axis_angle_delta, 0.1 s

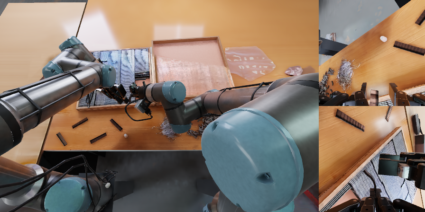R 427 156 99, 37 60 -71, 37 61 70, 4. L 387 199 107, -38 -50 -78, 24 76 -61, 42. Camera 48 24 787, 42 1 -91, -1 -100 -2

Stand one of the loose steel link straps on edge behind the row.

right position: 0.0 0.0 0.0; gripper: 0.0
left position: -2.9 0.3 -1.5; rotation: 0.79 0.22 0.58 15.8; gripper: 4.2
